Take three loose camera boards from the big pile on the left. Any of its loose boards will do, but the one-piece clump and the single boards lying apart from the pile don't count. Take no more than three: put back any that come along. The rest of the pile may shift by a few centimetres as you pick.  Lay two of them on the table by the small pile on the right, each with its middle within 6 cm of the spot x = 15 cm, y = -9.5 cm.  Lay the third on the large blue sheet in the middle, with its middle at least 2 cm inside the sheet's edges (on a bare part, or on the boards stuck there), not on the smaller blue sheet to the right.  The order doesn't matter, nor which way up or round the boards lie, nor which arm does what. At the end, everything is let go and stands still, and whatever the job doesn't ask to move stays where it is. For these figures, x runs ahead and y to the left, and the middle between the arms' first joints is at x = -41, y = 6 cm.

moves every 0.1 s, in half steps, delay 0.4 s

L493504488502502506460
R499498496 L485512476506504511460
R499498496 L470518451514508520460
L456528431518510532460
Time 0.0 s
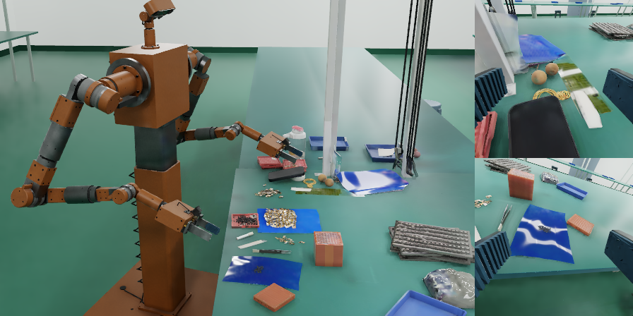C520 R485686600588536470479472406088e341668629 L568686770586536465463497407088e434680824

L448528415520512537465
L444526405523514539477
L452528409519512536490
L459532423518510532500
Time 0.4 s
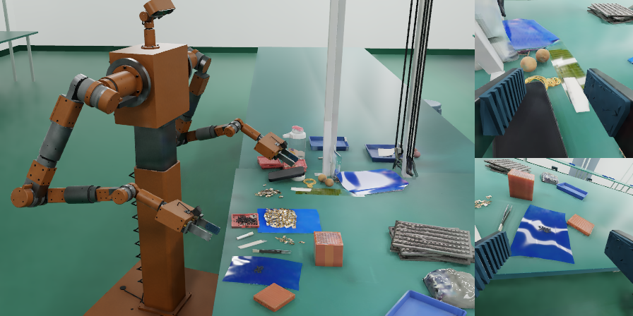C520 R485686600588536470479472406088e341668629 L562690763579550465461498408047e438681820

L476542451513508523500
L492546479507506514500
L497540497506502506500
L498528501
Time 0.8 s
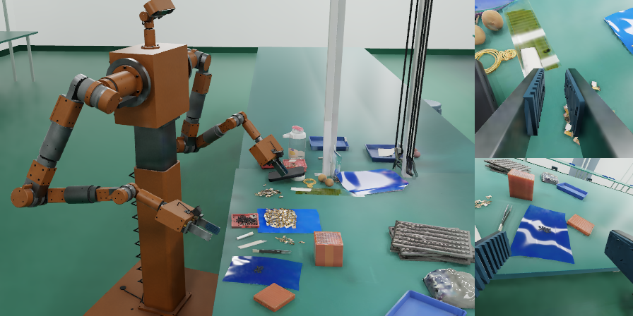C520 R485686600588536470479472406088e341668629 L550697745558575469453499412017e451684803

L499516503
L499508503
L499504503
L499504503
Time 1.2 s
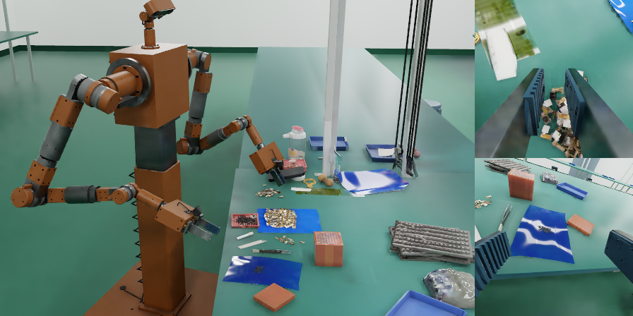C520 R485686600588536470479472406088e341668629 L548704739550581470450499414017e455683797

L499504503
L499504503
L499504503
L498504501
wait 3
L501506502
L499510503
L498510501
L498510501
L498510501
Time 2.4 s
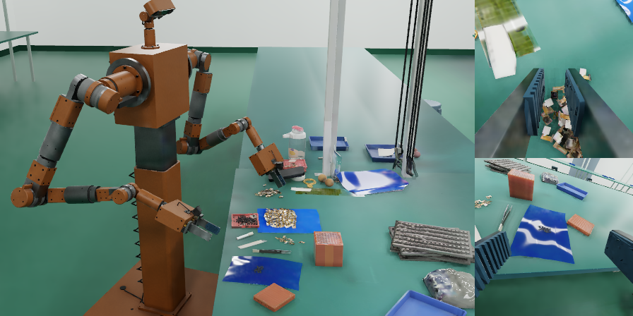C520 R485686600588536470479472406088e341668629 L548705739550581471450500414017e454683798

L498510501
L499510503
L499508503
L498510501
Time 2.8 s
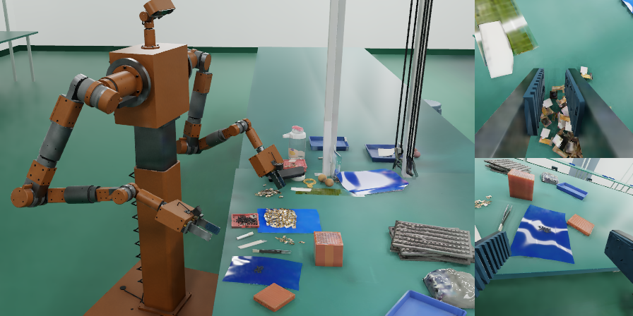C520 R485686600588536470479472406088e341668629 L548707739550581470449500414017e454684799

L500512500
L499510503
L499508503
L500510500
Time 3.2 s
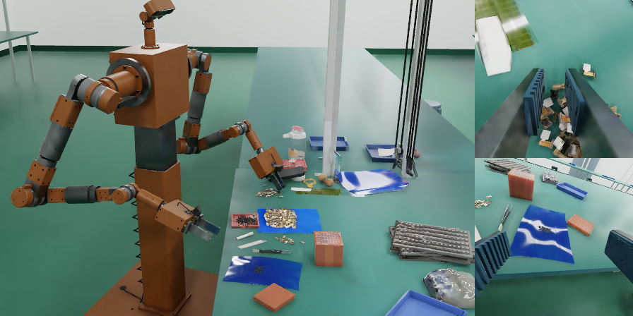C520 R485686600588536470479472406088e341668629 L548709739550581471450500414017e453684800

L500510500
L498508501
L498508501
L500510500
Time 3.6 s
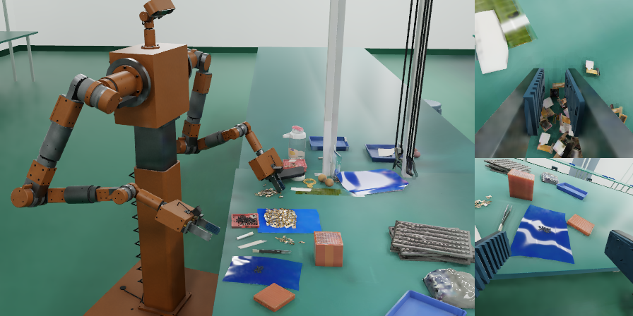C520 R485686600588536470479472406088e341668629 L548711739550581471450500414017e452684800

L500508500
L500500500
hold
hold
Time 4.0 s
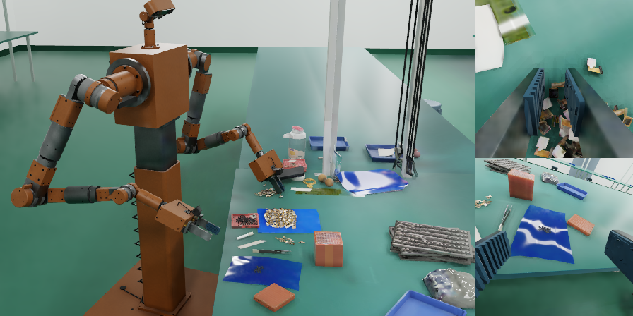C520 R485686600588536470479472406088e341668629 L548712739550581470450500414017e451684801

L498500501
L496496501
hold
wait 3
L500502500500500500495
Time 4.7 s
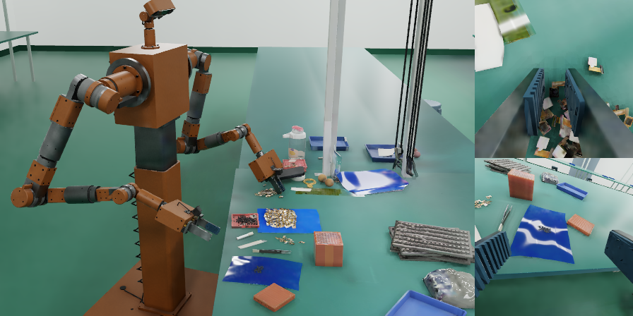C520 R485686600588536470479472406088e341668629 L548712740550581471450500414017e451684801

L500502500500500500495
L500500500500500500494
L500500500500500500494
L500500500500500500495
L500500500500500500495
L500500500500500500495
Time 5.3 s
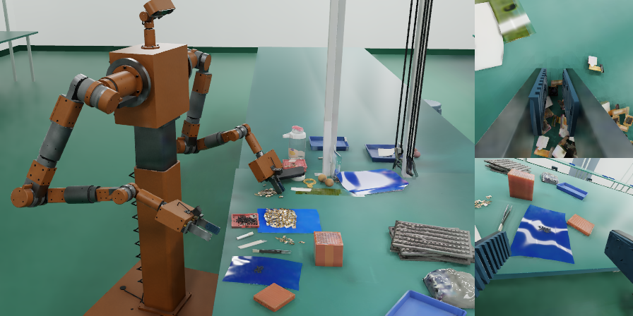C520 R485686600588536470479472406088e341668629 L548712740550581471450500414012e451684801

L500500500500500500495
L504492499500500500506
L507484495
L507464495
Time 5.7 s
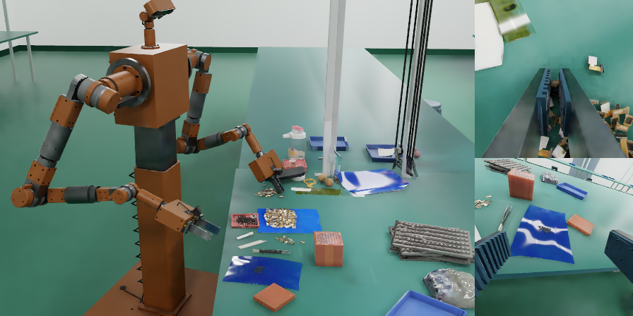C520 R485686600588536470479472406088e341668629 L548712740550581471450500414007e451684801

L507444495
L505464496
L501490497
hold
hold
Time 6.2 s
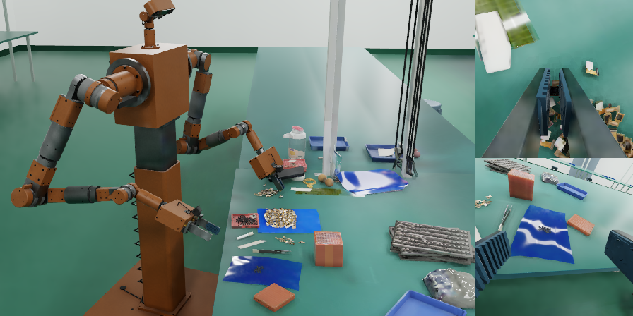C520 R485686600588536470479472406088e341668629 L548708740549582472450500413007e454684799

hold
L501500485500504500500
L499500468499506498500
L496498437497512499500
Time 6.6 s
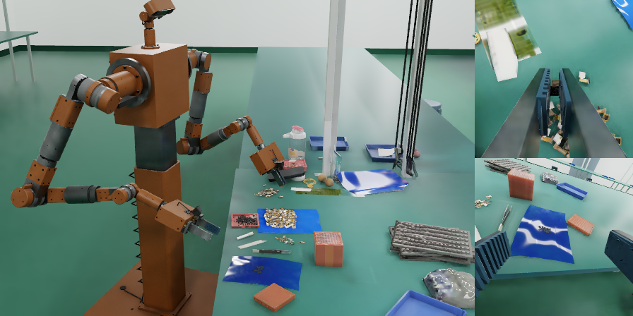C520 R485686600588536470479472406088e341668629 L549704739550582471450500413007e456683797

L493498411497520499500
L493494394497524497500
L492496384497524497500
L495494381495524498500
L493494381495524498500
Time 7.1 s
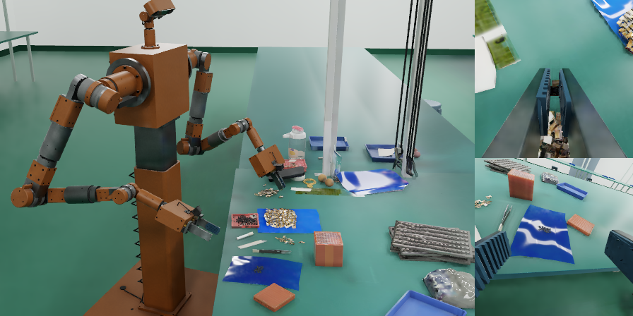C520 R485686600588536470479472406088e341668629 L548704729548581467444499417007e458683794

L493494381497524497500
L493494381497526497500
L494494383497526497500
L495494382497524497500
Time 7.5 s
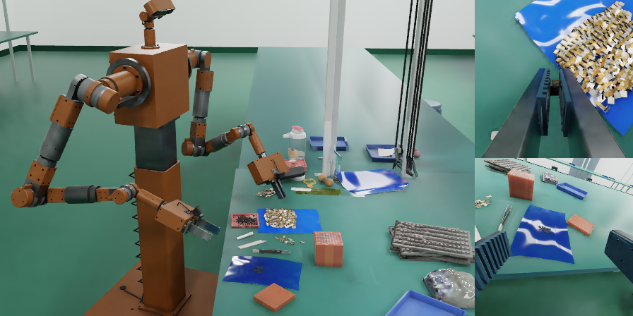C520 R485686600588536470479472406088e341668629 L546704704542579456429498429007e465681785

L494494383497524497500
L494494383496524495500
L494492383496524495500
L494494383497524497500
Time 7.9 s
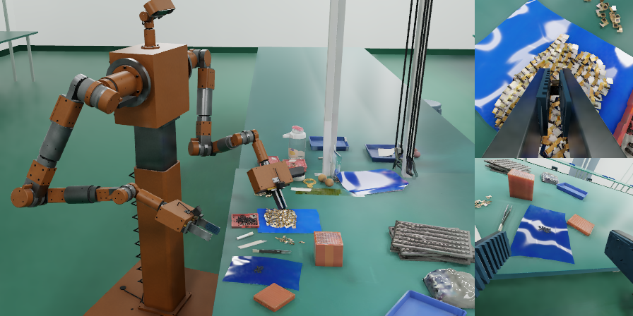C520 R485686600588536470479472406088e341668629 L544703678534577446417498444007e473676774

L494492391497522497500e560446448
L493496400497522499500e561444452
L500506419499514498500
L502520435499506498500
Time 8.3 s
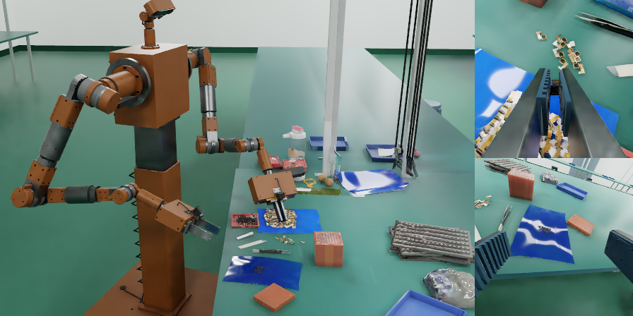C520 R485686600588536470479472406088e341668629 L542703652525574438408499461007e483668762

L497530456
L498534482e518484491
L500528494e520492503
L503520501
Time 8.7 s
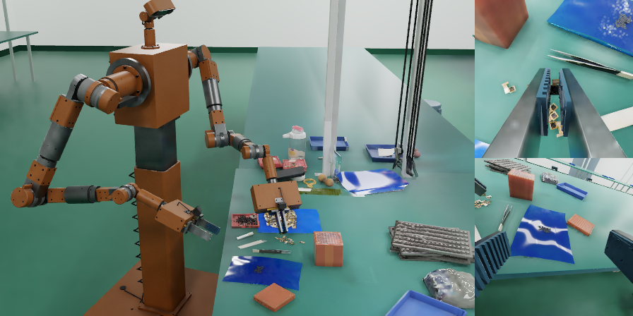C520 R485686600588536470479472406088e341668629 L541703632518573433404500474007e492657751

L501510502
hold
hold
hold
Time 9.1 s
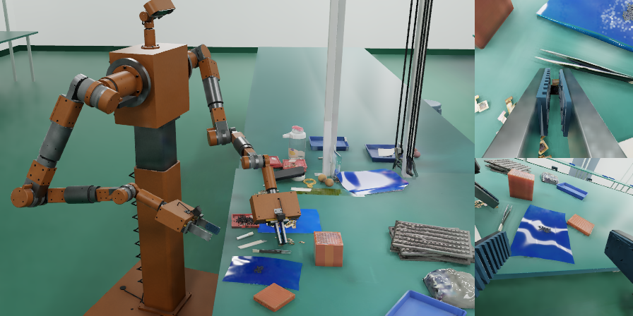C520 R485686600588536470479472406088e341668629 L540709627517572433403499475007e495654748

L500498500500500500516
L500500500500500500516
L500500500500500500509
hold
hold
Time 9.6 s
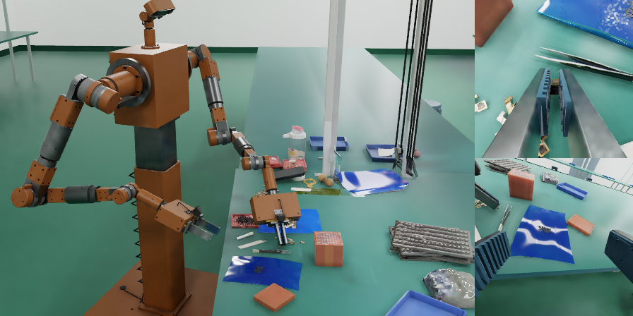C520 R485686600588536470479472406088e341668629 L540710627517572433403499475010e495654748

hold
L500484500
L500468500
L502460535500490500500
L504454571503482501500
L504478599503474503500e484558572
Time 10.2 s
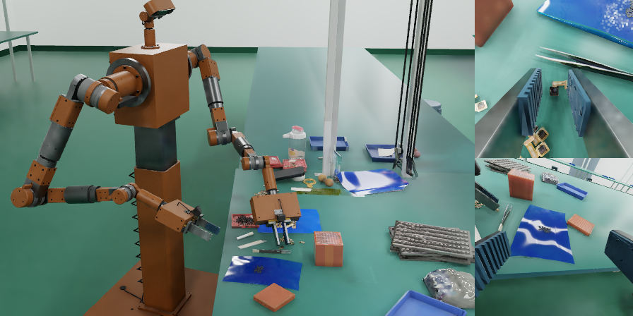C520 R485686600588536470479472406088e341668629 L540710628517573433403499475022e495654749

L505492613501466504500e470562577
L505500619501464504500
L503502620501464504500
L503502620503464503500
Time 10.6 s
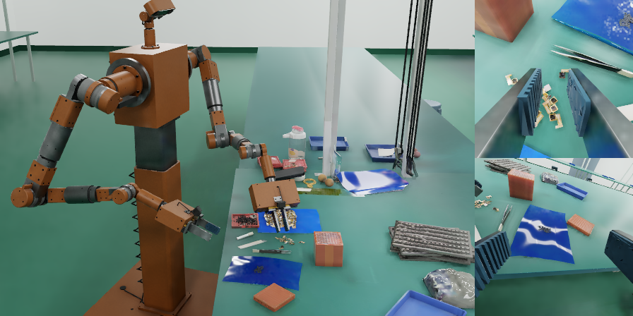C520 R485686600588536470479472406088e341668629 L541701638523573436406499465022e492660755

L501504621504464505500
L503502618502466506500
L503502620501466504500
L503500620503464503500
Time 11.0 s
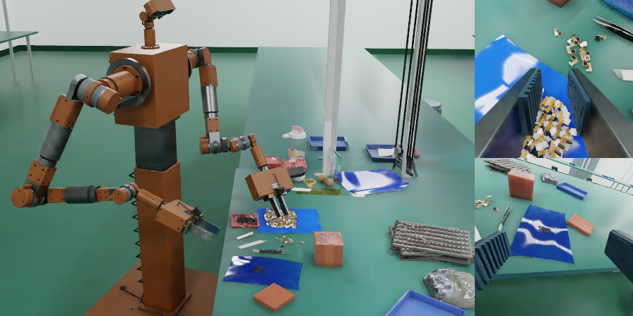C520 R485686600588536470479472406088e341668629 L543700664538575446419498441022e483672769

L503502618504464505500
L503502618501464504500
L503498620501464504500e445512524
L502500623504464505500e449508518
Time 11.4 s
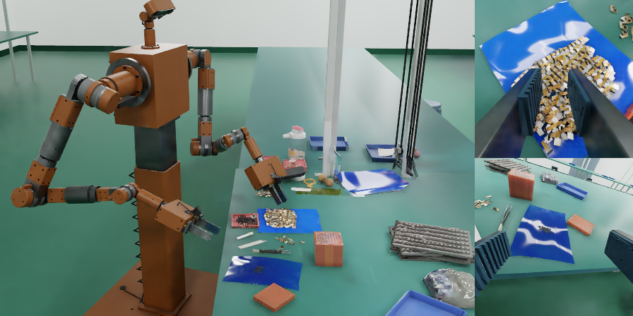C520 R485686600588536470479472406088e341668629 L544700691549578460439498421022e472678779

L503500620501464504500
L502504610501468504500
L502506604503472503500
L502522570503486501500
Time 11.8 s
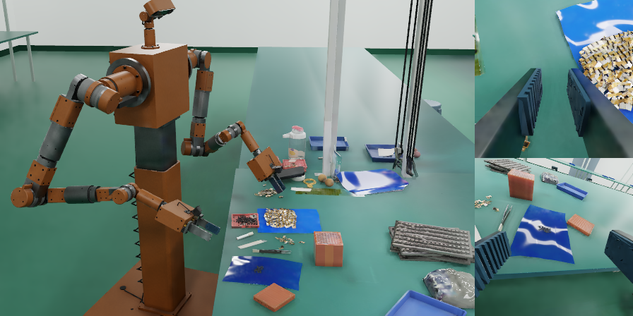C520 R485686600588536470479472406088e341668629 L546700718555580477463499407022e462681786

L501540538
L499536522
L498528507
L500514500
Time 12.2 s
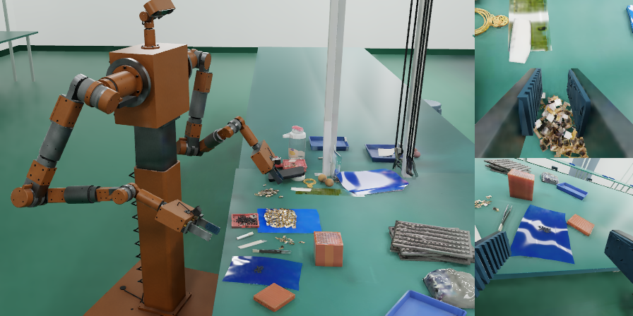C520 R485686600588536470479472406088e341668629 L547701740557582491485499401022e456683791

hold
hold
hold
L500504500
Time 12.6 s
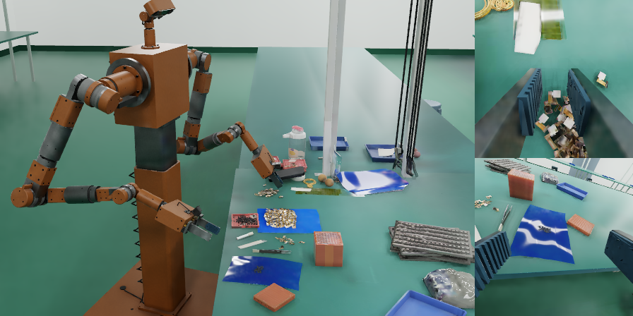C520 R485686600588536470479472406088e341668629 L547707744557582491485500401022e454683796

L498508501
L498510501
L500508500
L500508500
L498510501
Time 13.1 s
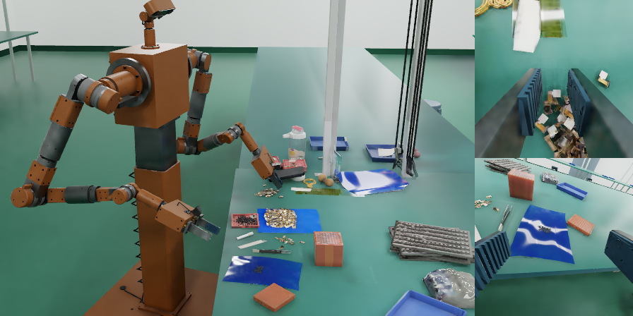C520 R485686600588536470479472406088e341668629 L547708743557582491485500401022e453683796

L498510501
L500508500
L501508502
L500510500
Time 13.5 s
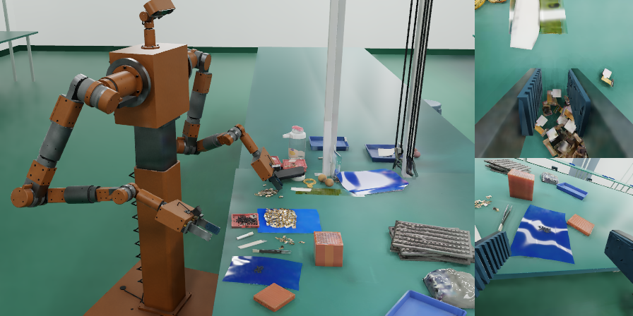C520 R485686600588536470479472406088e341668629 L547710743557582491485500401022e453683797

L500508500
hold
hold
hold
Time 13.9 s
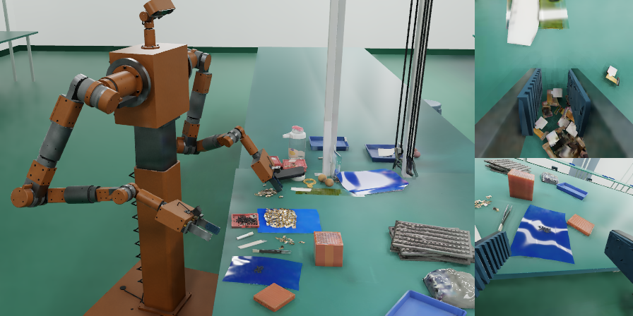C520 R485686600588536470479472406088e341668629 L547711744557582491485500401022e452684798

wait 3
L500500500498498501495
L500500500498498501495
L500500500500500500492
L500500500500500500492
L500500500500500500494
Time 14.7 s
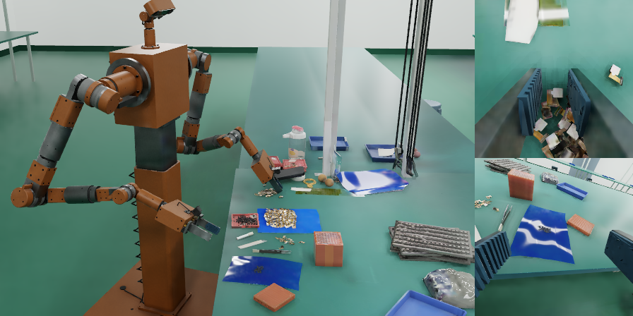C520 R485686600588536470479472406088e341668629 L547712744557582491485500401021e452684798

L499500498500500500495
L500500500500500500495
L500500500500500500495
L502492499500500500506
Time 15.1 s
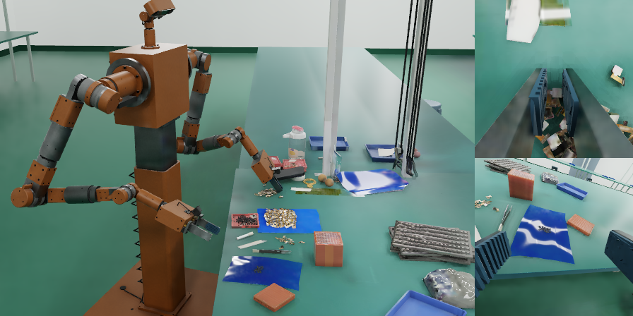C520 R485686600588536470479472406088e341668629 L547712744557582491486499401013e452684798

L506484500
L506464500
L504444499
L503464497
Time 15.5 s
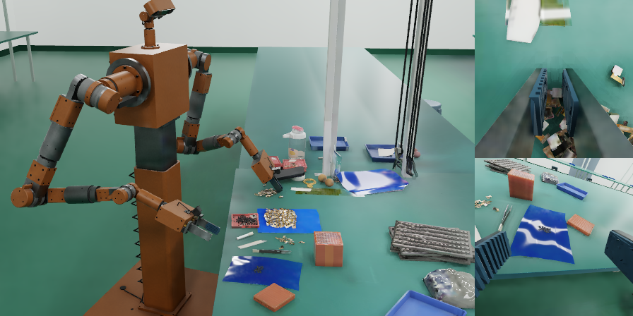C520 R485686600588536470479472406088e341668629 L547712744557582492486499401013e452684798

L503490497
hold
hold
L499500485500506500500
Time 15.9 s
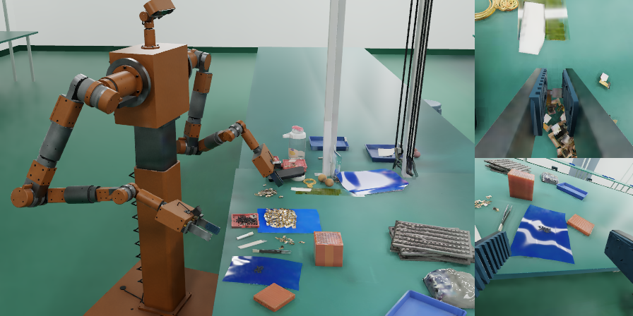C520 R485686600588536470479472406088e341668629 L548705744557582492487499401013e455683795

L497500469499510498500
L493500439499520498500
L491498410499528498500
L491496395497532497500
L490496384496536495500
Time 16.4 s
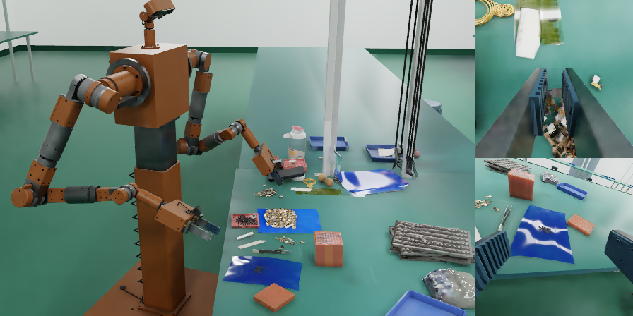C520 R485686600588536470479472406088e341668629 L547704742556582490484499401013e456683794

L489494383496538495500
L490494384499536496500
L490496384499536496500
L489494383497538497500
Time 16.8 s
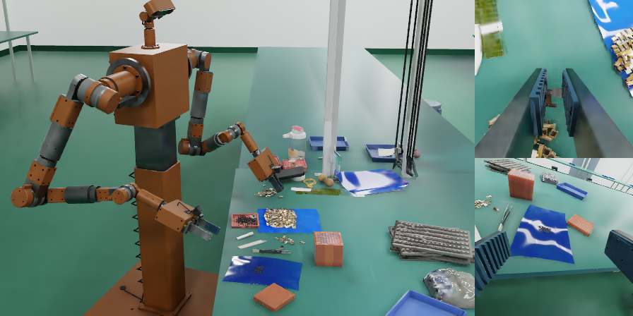C520 R485686600588536470479472406088e341668629 L545704722555580476463498407013e460682791

L490494384496536495500e538482458
L492494384496536495500e539480454
L489494383497536497500
L492492384498536494500
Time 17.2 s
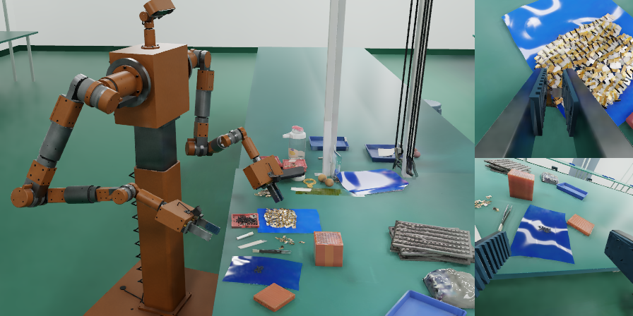C520 R485686600588536470479472406088e341668629 L542704696547578459437497422013e469680784

L490494384498536494500
L490494384497536497500
L491494395497534497500
L492494403499530496500
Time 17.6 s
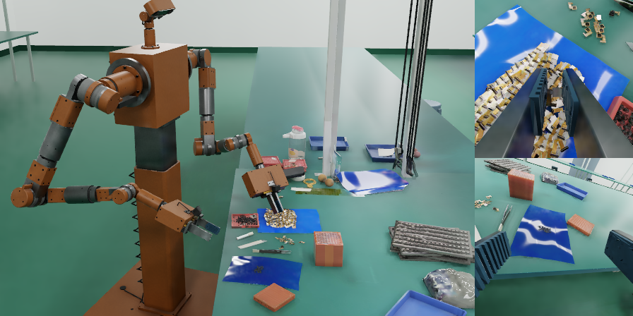C520 R485686600588536470479472406088e341668629 L540703670536576445418497443013e479675775

L496506418499520496500
L497518433499510498500
L496530461
L500536483
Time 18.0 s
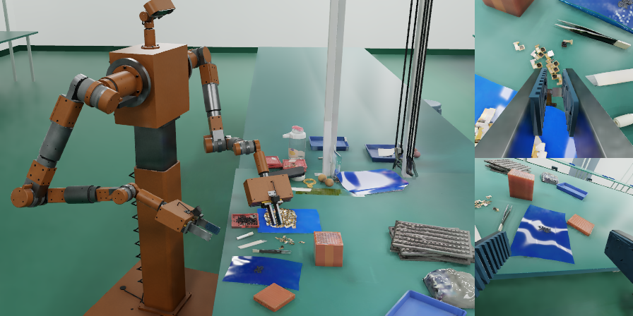C520 R485686600588536470479472406088e341668629 L537703646521574436406498467013e490667764

L498530494
L497520499
L500510500
hold
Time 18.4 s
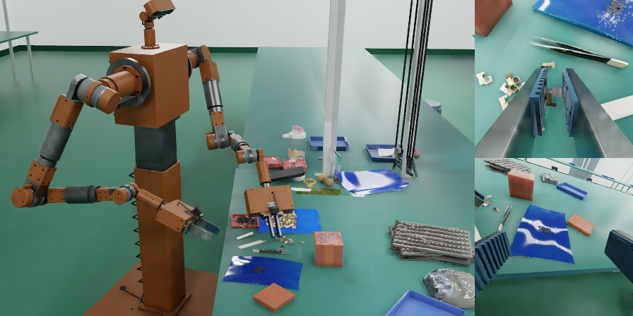C520 R485686600588536470479472406088e341668629 L535707633517573434403499474013e493660755

hold
hold
L500500500500500500514
L500500500500500500510
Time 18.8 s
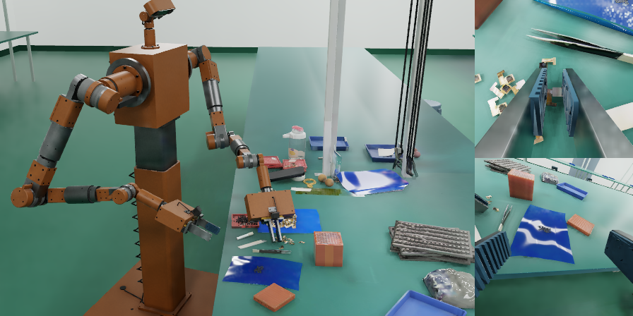C520 R485686600588536470479472406088e341668629 L536710633517573434403500474013e493660755

hold
hold
hold
hold
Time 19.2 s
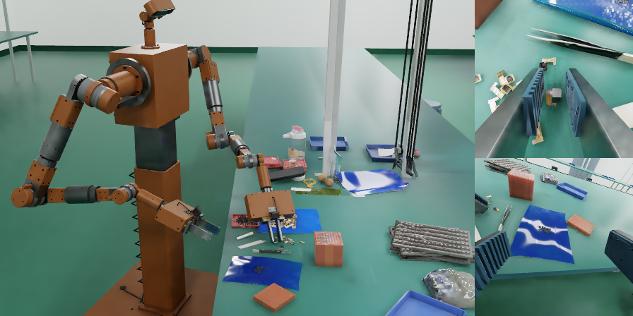C520 R485686600588536470479472406088e341668629 L536710633517573434403500474021e493660755

hold
L501484502
L501468502
L500460534499510498500
L501454568501518497500
L503472597504526499500
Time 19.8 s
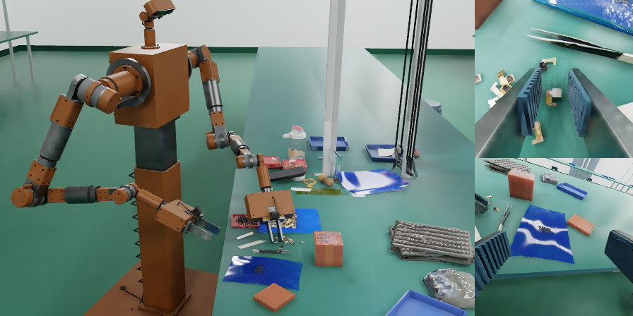C520 R485686600588536470479472406088e341668629 L536710633517573434403500474023e493660755

L504494616504532499500
L506498621504534499500
L508502623506534498500
L507498619505534496500
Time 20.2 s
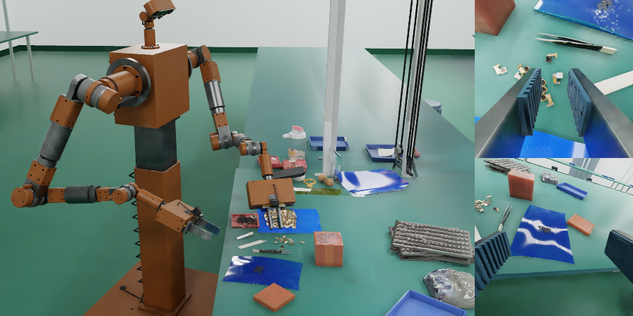C520 R485686600588536470479472406088e341668629 L535702643511574433401500484023e498663764

L507500623505534496500
L506500621506534498500
L507500623506534498500
L507498623506534498500
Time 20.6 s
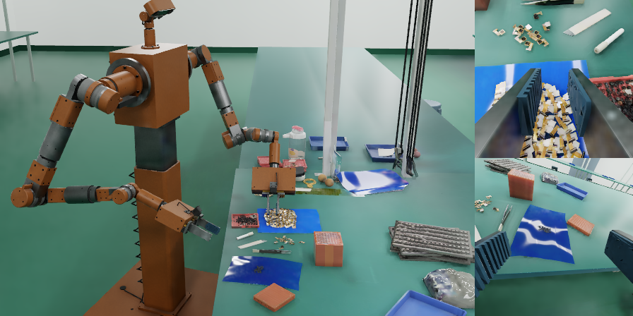C520 R485686600588536470479472406088e341668629 L534701669493575435401501512023e510665787

L507500623506534498500
L507498619504534499500e519474574
L504500622506534498500e515474571
L505498619506534498500
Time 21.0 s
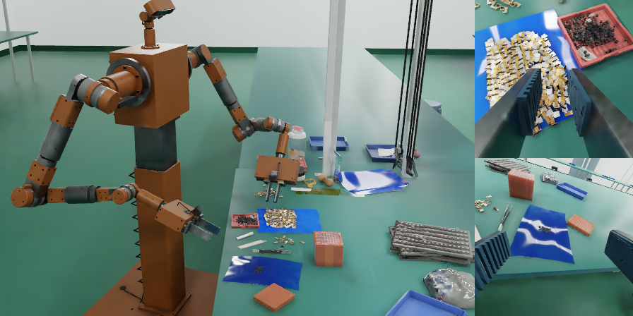C520 R485686600588536470479472406088e341668629 L534701695477578442408502539023e519660807

L506498621504534499500
L507500612504530499500
L505504602504526499500
L504522569502512499500
